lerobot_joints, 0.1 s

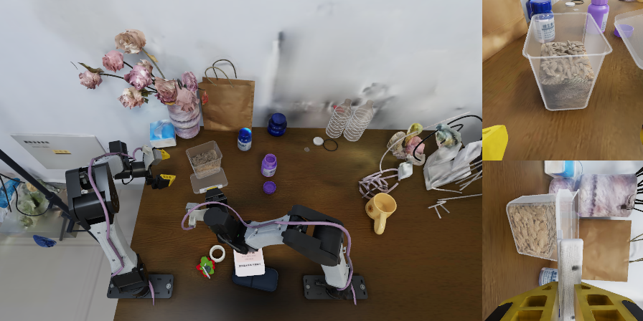R joints 69 114 56 38 49 -75, 285 95 127, 92 31 -22, 21 7 97, 9. L joints 16 115 68 -31 70 76, 398 261 96, 32 -88 -34, -94 -35 2, 94. Camera -141 16 977, 54 -2 -84, 0 -100 3
{"right_j1.pos": 69.5, "right_j2.pos": 113.9, "right_j3.pos": 55.8, "right_j4.pos": 38.0, "right_j5.pos": 49.3, "right_j6.pos": -74.5, "right_grip.pos": 9, "left_j1.pos": 15.8, "left_j2.pos": 114.9, "left_j3.pos": 68.1, "left_j4.pos": -31.3, "left_j5.pos": 69.7, "left_j6.pos": 76.4, "left_grip.pos": 99}

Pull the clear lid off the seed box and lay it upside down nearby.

{"right_j1.pos": 70.4, "right_j2.pos": 118.7, "right_j3.pos": 59.4, "right_j4.pos": 33.1, "right_j5.pos": 49.3, "right_j6.pos": -69.2, "right_grip.pos": 0, "left_j1.pos": 16.5, "left_j2.pos": 113.6, "left_j3.pos": 68.7, "left_j4.pos": -30.3, "left_j5.pos": 75.3, "left_j6.pos": 75.8, "left_grip.pos": 100}
